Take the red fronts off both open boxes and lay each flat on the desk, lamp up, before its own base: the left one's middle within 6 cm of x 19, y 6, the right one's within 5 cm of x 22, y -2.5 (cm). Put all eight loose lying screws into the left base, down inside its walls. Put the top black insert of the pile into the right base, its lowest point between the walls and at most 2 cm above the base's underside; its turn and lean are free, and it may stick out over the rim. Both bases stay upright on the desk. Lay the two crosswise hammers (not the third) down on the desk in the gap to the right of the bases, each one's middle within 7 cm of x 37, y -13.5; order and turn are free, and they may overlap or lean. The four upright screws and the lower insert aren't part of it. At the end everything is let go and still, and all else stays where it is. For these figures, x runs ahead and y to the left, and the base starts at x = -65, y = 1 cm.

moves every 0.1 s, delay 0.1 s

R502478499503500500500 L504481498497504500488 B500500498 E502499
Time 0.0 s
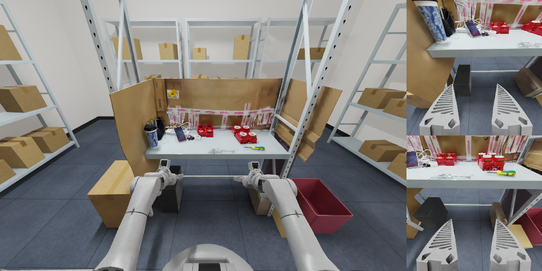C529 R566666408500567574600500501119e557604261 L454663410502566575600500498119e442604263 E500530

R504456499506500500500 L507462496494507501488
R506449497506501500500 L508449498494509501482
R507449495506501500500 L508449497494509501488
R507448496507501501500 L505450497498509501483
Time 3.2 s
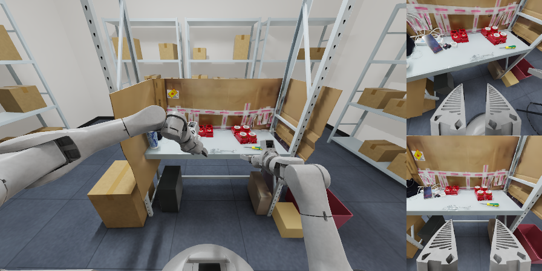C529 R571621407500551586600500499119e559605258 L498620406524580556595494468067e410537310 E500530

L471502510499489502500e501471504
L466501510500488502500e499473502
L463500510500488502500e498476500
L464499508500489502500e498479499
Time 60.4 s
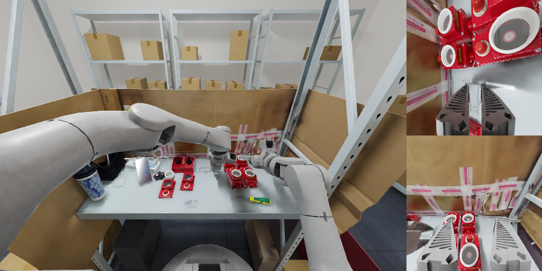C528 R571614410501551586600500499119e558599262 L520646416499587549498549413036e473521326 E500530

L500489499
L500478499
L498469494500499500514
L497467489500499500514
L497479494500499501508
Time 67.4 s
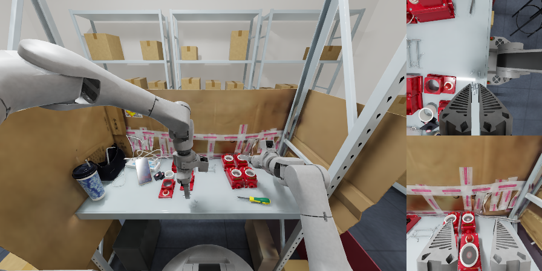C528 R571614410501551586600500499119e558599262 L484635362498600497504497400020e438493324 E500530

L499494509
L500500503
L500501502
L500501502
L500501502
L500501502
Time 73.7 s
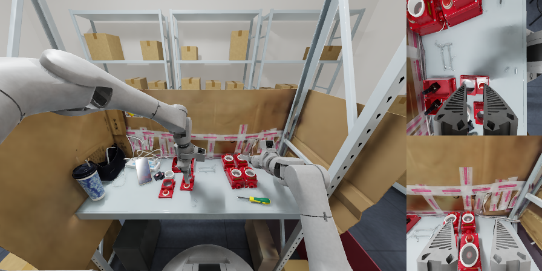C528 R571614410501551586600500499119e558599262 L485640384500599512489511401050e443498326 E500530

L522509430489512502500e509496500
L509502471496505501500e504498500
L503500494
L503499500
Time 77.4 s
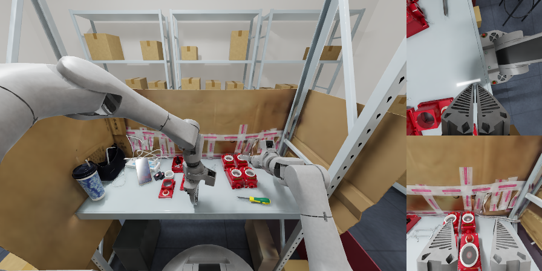C528 R571614410501551586600500499119e558599262 L492649360498600499475498403006e447501327 E500530

L500497501500500500506
L500493501
L499477500
L499463501
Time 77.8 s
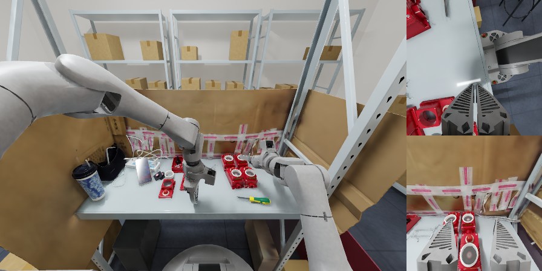C528 R571614410501551586600500499119e558599262 L492647360498600499475498403006e446499326 E500530

L497458512
L494459520
L497475516
L499491508
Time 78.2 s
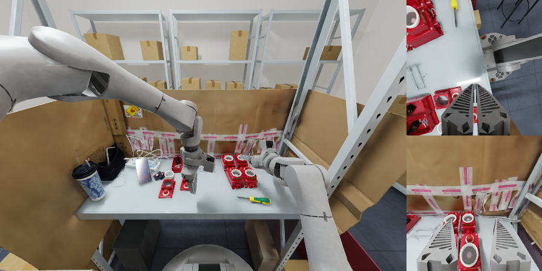C528 R571614410501551586600500499119e558599262 L490633364498600498476498403006e444490324 E500530

hold
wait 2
L500501508501499500500e501502501
L498504528504496498500e500508503
L493509552508492497500e500516506
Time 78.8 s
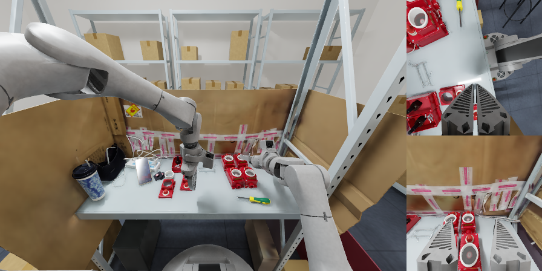C528 R571614410501551586600500499119e558599262 L490632368499600500477500403006e444490324 E500530

L483512572511489497500e499523508
L471513582512487497500e499528509
L461513583513486498500e498529508
L452512577513487500500e498529507
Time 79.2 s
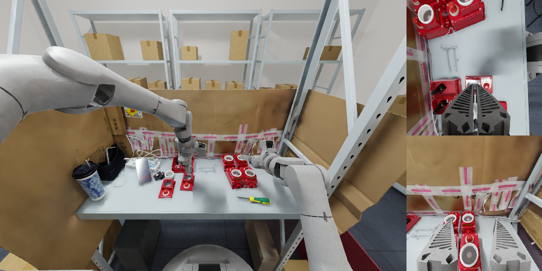C528 R571614410501551586600500499119e558599262 L481635399501599517493517402006e444498326 E500530

L450510564512488500500e498526505
L457507547509491500500e498520504
L471505527505494501500e499514502
L488504510502497501500e500507501
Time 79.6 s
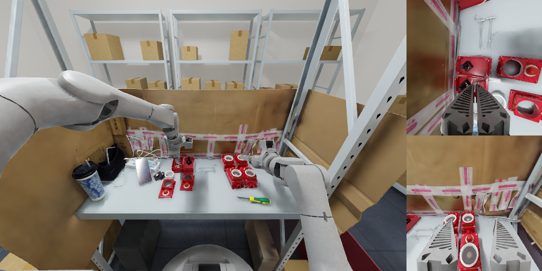C528 R571614410501551586600500499119e558599262 L463637423497595531507531405006e443507328 E500530

L498503501
hold
hold
hold
L500512500
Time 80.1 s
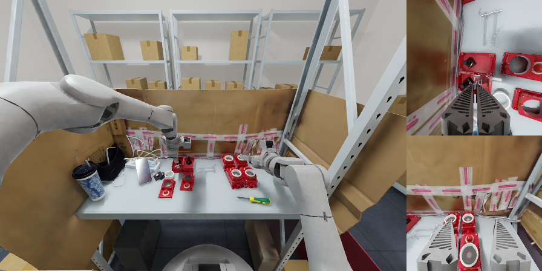C528 R571614410501551586600500499119e558599262 L461638424496595532508532406006e443509328 E500530

L501523500
L502518499500501500514
L503507500500501499509
L502500501
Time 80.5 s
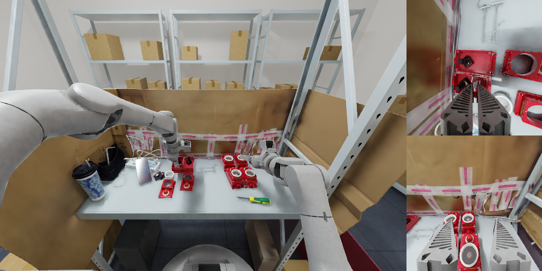C528 R571614410501551586600500499119e558599262 L461644424496595532508532406013e444513329 E500530

hold
L502500501
L503500501
L502500500
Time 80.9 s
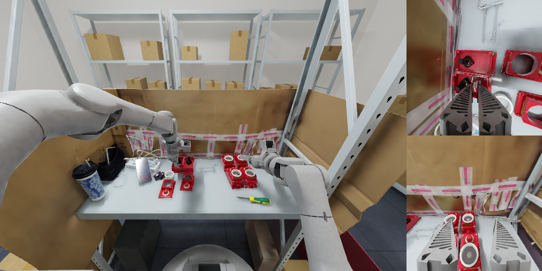C528 R571614410501551586600500499119e558599262 L461644424496595532509533406015e444513329 E500530

hold
L501488500
L500476500
L499467491500500501522
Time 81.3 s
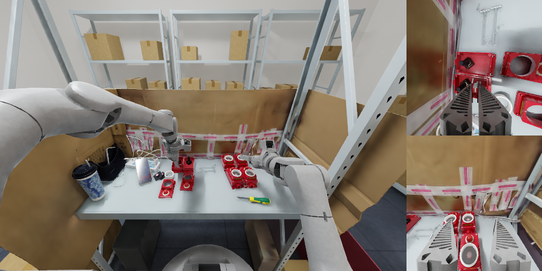C528 R571614410501551586600500499119e558599262 L462641424497595532508533406015e443510328 E500530

L498465480500499501522
L496477487500499501512
L494491497
L495500499
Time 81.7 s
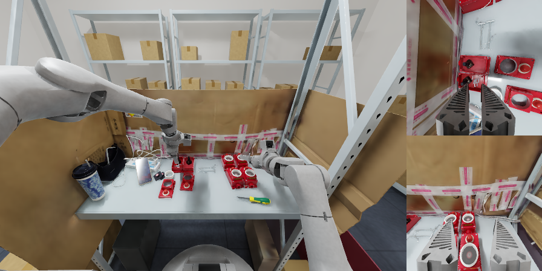C528 R571614410501551586600500499119e558599262 L463631420497594533507533406036e438501326 E500530

L496501498
L496501498
L497501499
hold
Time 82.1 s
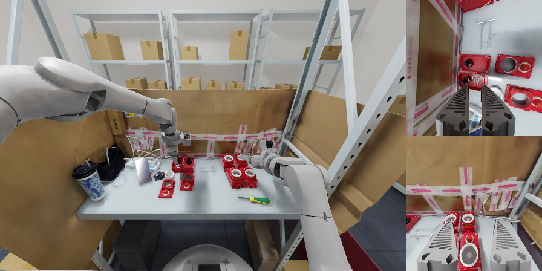C528 R571614410501551586600500499119e558599262 L462631420496595532508533406036e438501326 E500530

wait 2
L489504495498495497500e492502499
L466513483492485490500e475508496
L442521471487474483500e459515492
L434521465485469478500e451518487
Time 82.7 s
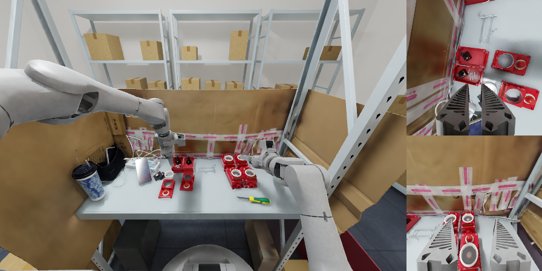C528 R571614410501551586600500499119e558599262 L453634414501597524524523406036e432502325 E500530

L441516468488471478500e455517485
L460509480493480485500e469512487
L481504493498492494500e486506494
L497501500
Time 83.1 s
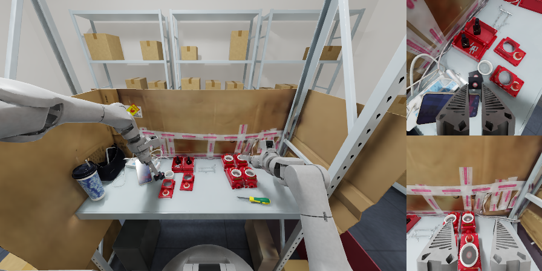C528 R571614410501551586600500499119e558599262 L434639403519597512557499418036e418508320 E500530

hold
L502499502
L502499502
L501499502
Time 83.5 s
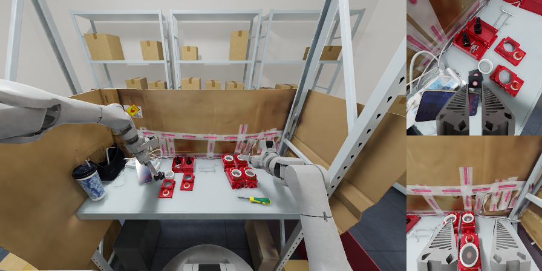C528 R571614410501551586600500499119e558599262 L434639403519597513558499419036e417508320 E500530

hold
hold
hold
L503511502499502501500
L506523504499504501500
